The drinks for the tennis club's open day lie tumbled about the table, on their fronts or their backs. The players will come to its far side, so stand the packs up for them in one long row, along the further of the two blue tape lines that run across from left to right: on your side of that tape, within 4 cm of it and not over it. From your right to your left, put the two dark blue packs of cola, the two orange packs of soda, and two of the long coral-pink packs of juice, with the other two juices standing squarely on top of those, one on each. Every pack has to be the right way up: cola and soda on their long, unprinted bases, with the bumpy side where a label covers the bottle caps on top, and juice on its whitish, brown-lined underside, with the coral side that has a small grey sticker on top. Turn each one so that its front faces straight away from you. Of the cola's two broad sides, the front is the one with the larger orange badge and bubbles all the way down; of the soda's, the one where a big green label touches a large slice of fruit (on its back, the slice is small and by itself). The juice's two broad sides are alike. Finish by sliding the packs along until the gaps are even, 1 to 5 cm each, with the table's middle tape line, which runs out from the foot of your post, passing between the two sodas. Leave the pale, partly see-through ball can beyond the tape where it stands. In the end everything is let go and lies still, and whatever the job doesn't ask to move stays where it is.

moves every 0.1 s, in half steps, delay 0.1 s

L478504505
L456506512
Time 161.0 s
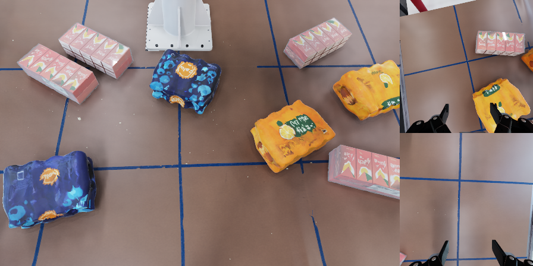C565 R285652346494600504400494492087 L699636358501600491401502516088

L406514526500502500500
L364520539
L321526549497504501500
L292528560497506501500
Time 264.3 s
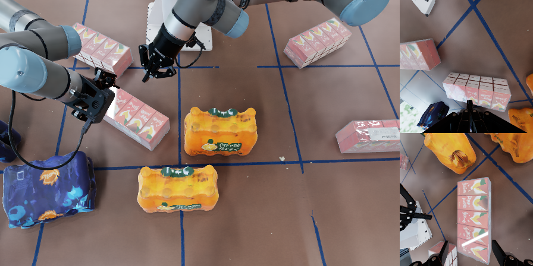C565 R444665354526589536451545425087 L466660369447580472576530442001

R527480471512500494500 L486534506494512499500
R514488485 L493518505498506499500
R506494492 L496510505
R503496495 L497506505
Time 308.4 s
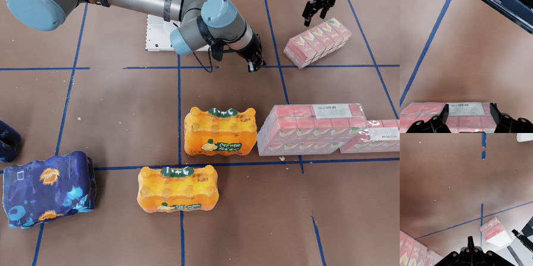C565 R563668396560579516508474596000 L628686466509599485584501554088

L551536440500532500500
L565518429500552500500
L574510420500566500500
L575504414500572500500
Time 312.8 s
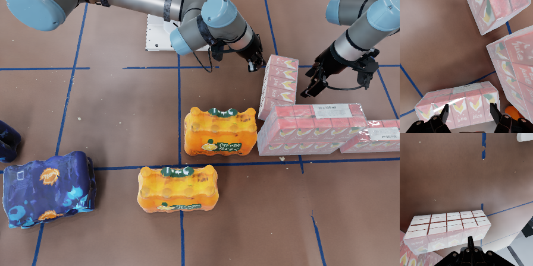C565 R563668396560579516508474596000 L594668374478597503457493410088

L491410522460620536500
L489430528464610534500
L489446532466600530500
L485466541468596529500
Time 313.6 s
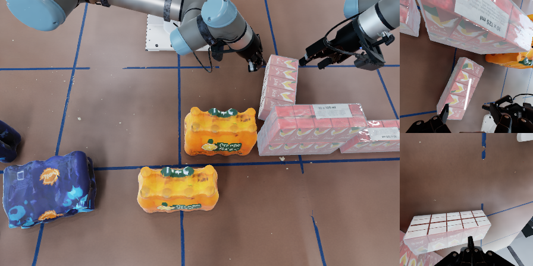C565 R563668396560579516508474596000 L590653381455589506412457482088

L489556532476576522500
L492546521483552516500
L496532513489534510500
L498520508495518506500
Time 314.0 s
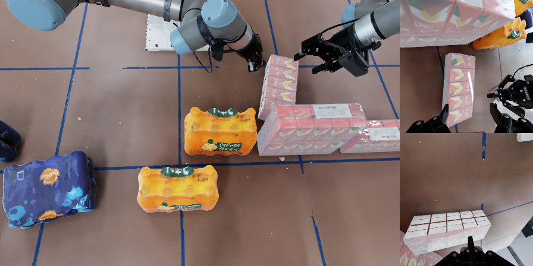C565 R563668396560579516508474596000 L588658385449585512416448515088

L500512504496510503500
L500508504
L501506503
L501504503
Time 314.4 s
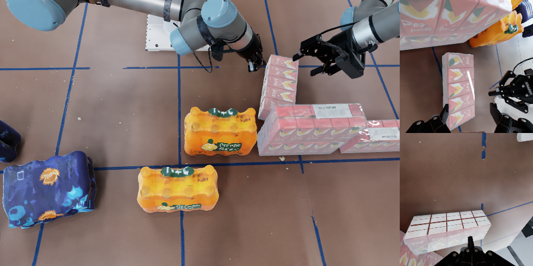C565 R563668396560579516508474596000 L588660385449585513418447521088

hold
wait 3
R497516492500498500500 L500516496500496500500
R495532487500494500500 L497532492
R494572484500494500500 L498570490
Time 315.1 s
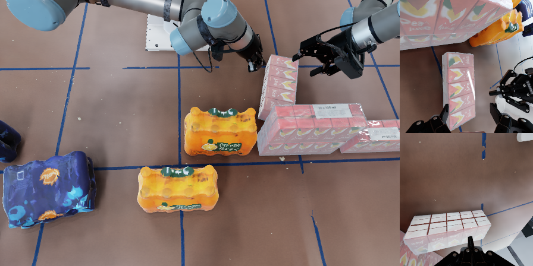C565 R563669396560579516508474596000 L588661386449585513418447521088

R493604481500494500500 L496602489500496500500
R495626487 L495622491
R495636491 L495632496
R496612494 L496608498
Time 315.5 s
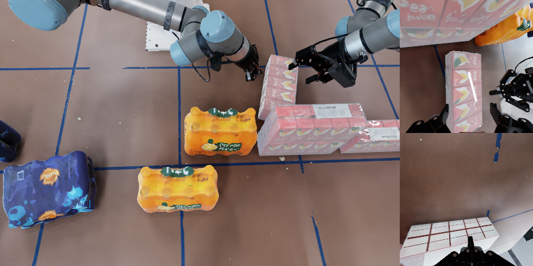C565 R563680394559579517506474596000 L588672385449585513417447520088

R497586501 L496582498
R514554498 L481550502
R529530494 L466528506
R535516492 L463514509
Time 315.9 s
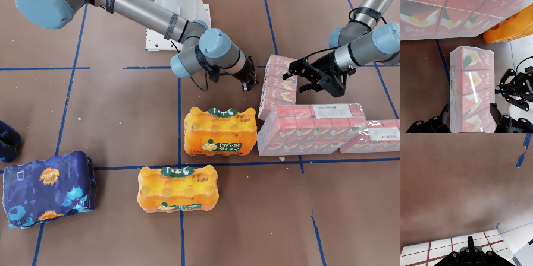C565 R563691393559579517506474596000 L588683385449585512417447519088

R532508493 L465506508
R522504495 L471498506499500497500
R512502497 L476492504500500496500
R505502498499498497500 L479484503498500490500
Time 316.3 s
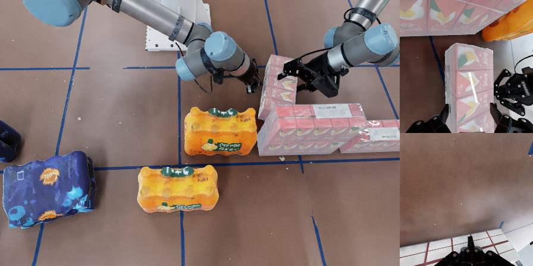C565 R566692392559579517506474596000 L584684385449585512417447519088

R503502499498498495500 L480480504497500488500
R497502501499498493500 L478474505495500482500
R493504501497500492500 L474470508494500480500
R490504502498500490500 L467464509493502477500
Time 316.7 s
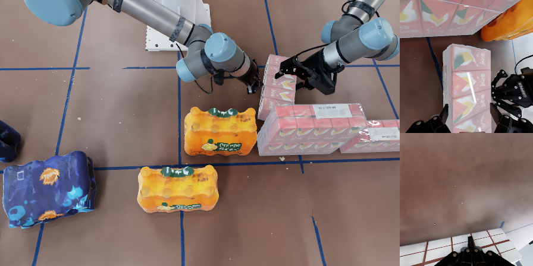C565 R567693392560578518505474597000 L582683386452587512415451519088

R488504503496500489500 L462460510492502474500
R488506503496500489500 L455460511493502472500
R487506505496500489500 L452460512493502472500
R487506505497502488500 L449462513493502472500
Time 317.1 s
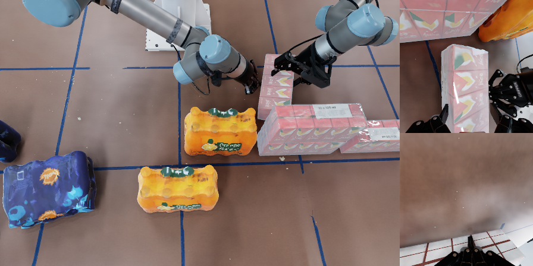C565 R566693393563576517503476597000 L578679387464593509409463520088

R488506506497502488500 L447464514493502472500
R484504506499502488500 L445468513493502472500
R482504505498500490500 L445470513493502472500
R477500507499500493500 L447474512492502474500
